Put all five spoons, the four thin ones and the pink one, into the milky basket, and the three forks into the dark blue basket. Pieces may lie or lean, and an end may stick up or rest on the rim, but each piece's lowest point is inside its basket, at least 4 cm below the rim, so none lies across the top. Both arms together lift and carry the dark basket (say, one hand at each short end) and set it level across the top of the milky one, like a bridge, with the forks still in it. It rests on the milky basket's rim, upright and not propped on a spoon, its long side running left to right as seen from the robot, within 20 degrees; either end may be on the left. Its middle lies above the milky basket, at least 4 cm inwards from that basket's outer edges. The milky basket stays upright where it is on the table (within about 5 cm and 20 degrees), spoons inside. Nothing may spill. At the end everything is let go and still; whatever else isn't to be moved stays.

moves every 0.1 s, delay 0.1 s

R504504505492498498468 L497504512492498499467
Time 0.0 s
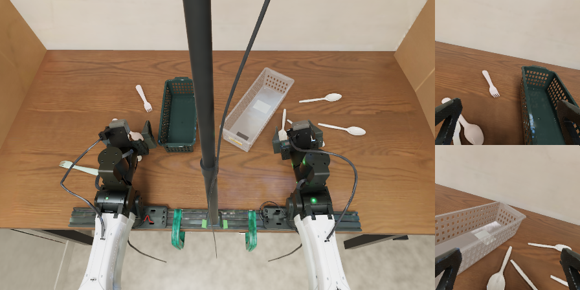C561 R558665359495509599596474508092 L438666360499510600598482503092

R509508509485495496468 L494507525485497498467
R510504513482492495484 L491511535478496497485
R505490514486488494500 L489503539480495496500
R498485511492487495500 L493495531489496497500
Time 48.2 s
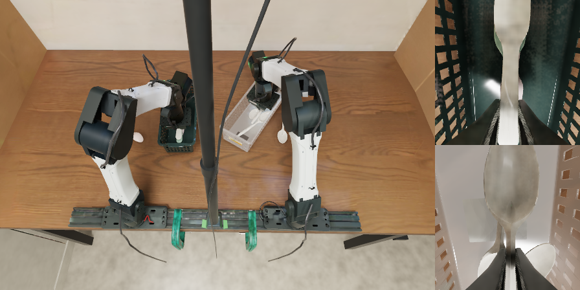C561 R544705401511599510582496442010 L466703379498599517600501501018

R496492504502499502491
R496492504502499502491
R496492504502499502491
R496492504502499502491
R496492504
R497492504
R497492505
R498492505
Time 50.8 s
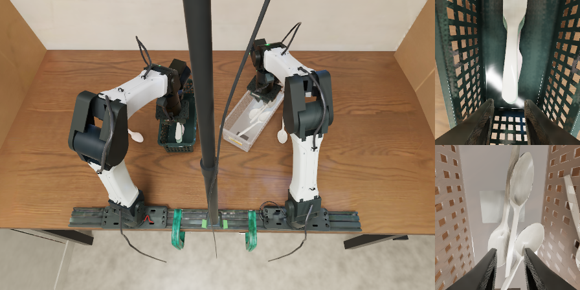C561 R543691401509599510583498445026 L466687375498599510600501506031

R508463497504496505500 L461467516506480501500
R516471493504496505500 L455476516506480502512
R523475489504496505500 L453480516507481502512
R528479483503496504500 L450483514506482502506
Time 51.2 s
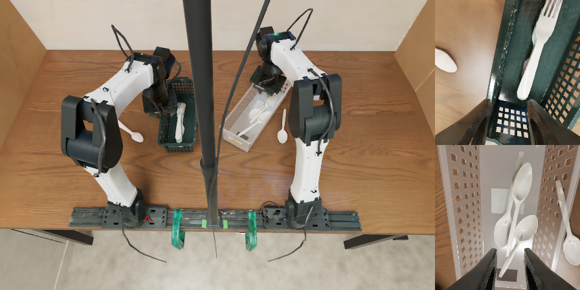C561 R544680400503599515586505449026 L456680378497599510597500525040

R530489478502495504507 L449485513505482503500
R530498477501495504507 L449487511505483503500
R530502476500495504500 L449487511505483503500
R527508478501494504500 L448490511505483503500
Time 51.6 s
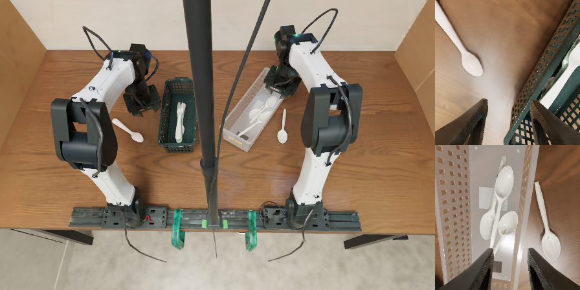C561 R553676394499598518587510452032 L441679379495599510591500542042

R523513481502494505500 L448493511504483504500
R520517481501494505500 L449495511504483504500
R516522483500494505500 L452505513504483504500
R513525486501494505500 L455514513503483504500
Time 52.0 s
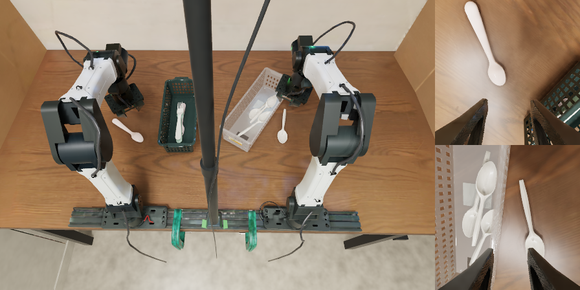C561 R561680389493598521589515458032 L425680381493599511581499559042

R510525488501494505500 L459519509501484504500
R507519488500496504500 L468517504499487504500
R504516491500497503500 L477518501499488504500
R503514494501497503500 L483518501499489504500
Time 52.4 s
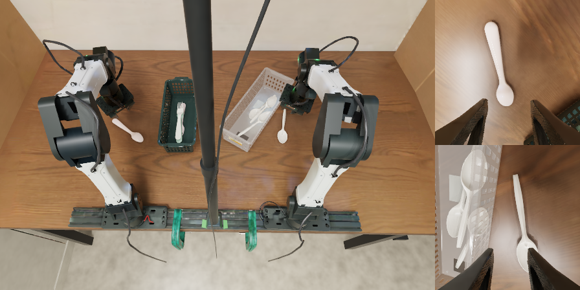C561 R563687387489597521591519463032 L418685383491599512573498569042

R503515494501498503500 L485519500499489503500
R504514493500499503500 L485517500498489503500
R503513493499499503500 L485514500499490504500
R503511494 L486512501499491504500
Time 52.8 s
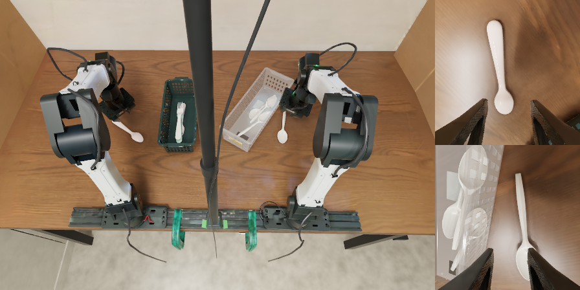C561 R563690387487596523591521465032 L418690383491599511568498573042

R504512494 L486511500499492504500
R504514494499500502500 L486511501499492504500
R504515493 L486511501499493504500
R504513493498500502500 L486509501499494504500
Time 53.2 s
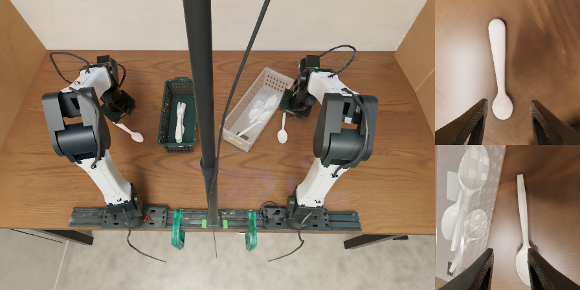C561 R562692387485596524592522467032 L417693383491599510564498577042

R504511493497501502500 L486506500499495504500
R504510494498501502500 L486504501499496504500
R504510494497501502500 L486502501499496505500
R504510493497501501500 L486502501499496505500
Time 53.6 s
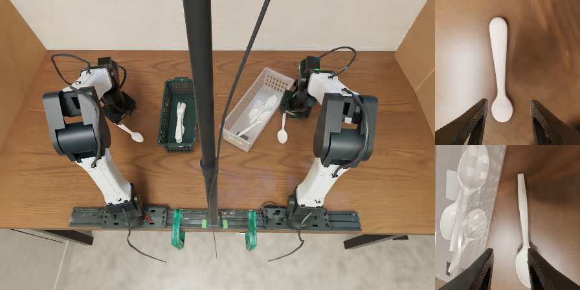C561 R562692387485596525592523468032 L417694383491599510563498578042

R504510493497501501500 L486502502499496504500
R504510493497502501500 L487502502500497504500
R504510493497502501500 L487502502500497504500
R504510493497502501500 L487501502500497504500
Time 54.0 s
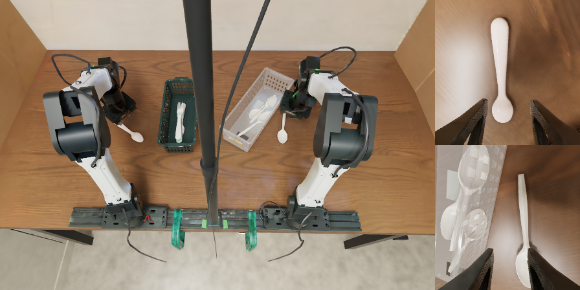C561 R562692387485596525592523468032 L417695383490599510562499578042

R504510493497502501500 L487501501499497504500
R504510493497502501500 L487501501499497504500
R503508495497501501500 L487501502499497504500
R502505497 L487501502499497504500
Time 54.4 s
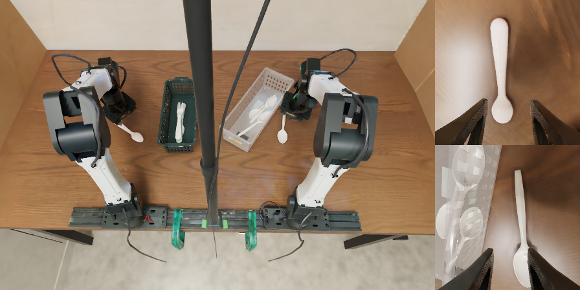C561 R563694386485596524592523467032 L417695383490599510562499578042

R501504498 L487501502499497504500
R500504498 L487500502500497504500
R500504498 L487500502500497504500
R500504498 L489499502500498504500
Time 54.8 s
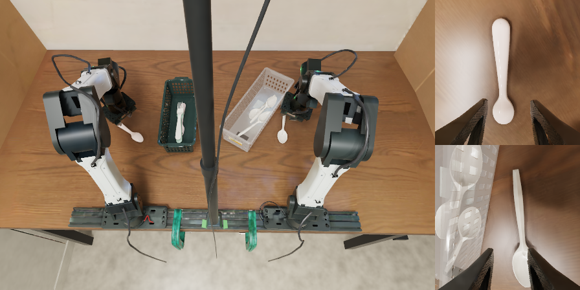C561 R563694386484596523591523467032 L416695383490599509562499578042

R500504498 L490499503500498503500
R500504498 L491499502500498503500
R500503498 L491499503500498503500
R501502498 L491499503500498503500
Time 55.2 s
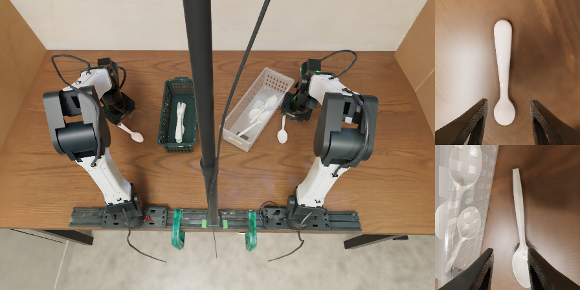C561 R563694385484596523591523467032 L416695382489599509562500579042

L491499503500498503500
L491499503500498503500
L491499503501498503500
L492498503501498502500
L494497504
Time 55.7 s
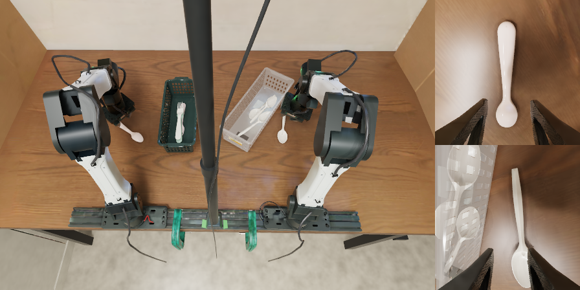C561 R563695385484596523591523467032 L415696382488599508561501579042

L496497504
L497497505
L497497505
L497497505
L497497505
L497497505
L497497504
L498497503
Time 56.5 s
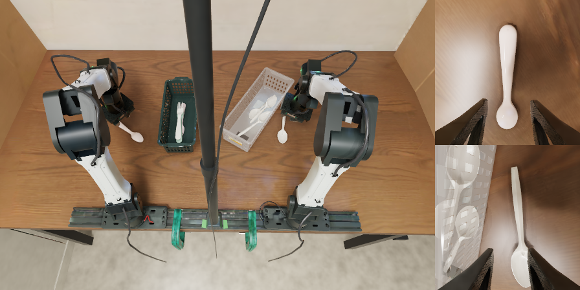C561 R563695385484596522591523467032 L414695383487599508560501580042

L498498502
L498499502
L499499501
L499499501
L499499501
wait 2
R501511502500503500500 L498509500
R503521503500506500500 L497518499501501501500
R503520503500506500500 L499520495
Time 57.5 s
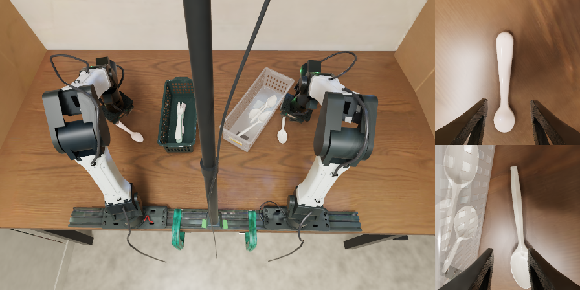C561 R564697385484596522591523466032 L413695385486598512560499580042

R503518502500506500500 L502525487495502499500
R503514504501505500500 L502524489495502499500
R503514504501504499500 L502524489496502499500
R503513502501503499500 L502522489496502499500
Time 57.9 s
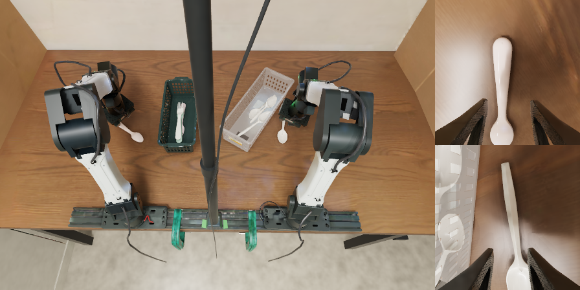C561 R564703385484596522590524463032 L413701385486598512560499580042

R502507503501503499500 L503516489496502499500
R502506503 L503514490496502499500
R502506504501503499500 L503514490496502499500
R502508503 L503517490496502499500
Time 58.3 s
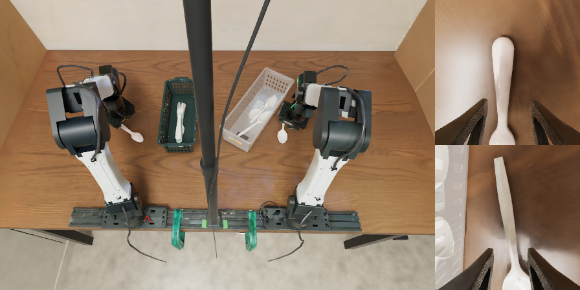C561 R564707385484596522590524463032 L412704385486598512560499580042

R502508503 L503517489496502499500
R502508503 L503517489496502499500
R502507503 L503514489496502499500
R502507501 L503511489496502499500
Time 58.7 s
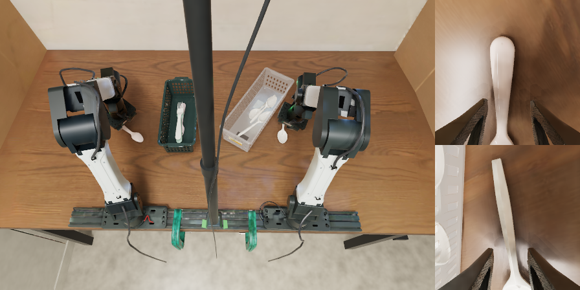C561 R564708386484596523590524463032 L412707385486598512560499580042

R502507500 L503509490497502499500
R502507500 L503508490497502499500
R502507500 L503508490497502499500
R502507499 L503507490497502499500
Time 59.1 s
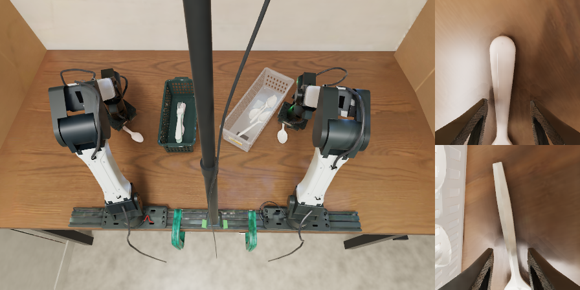C561 R564708386484596524589524462032 L412707385486598512560499580042

R501507498 L503507490497502499500
R501507498 L503507490497502499500
R501507498 L503507490497502499500
R501507498 L503507490497502499500
R501507498 L503505493497502499500
R501507498 L502502497
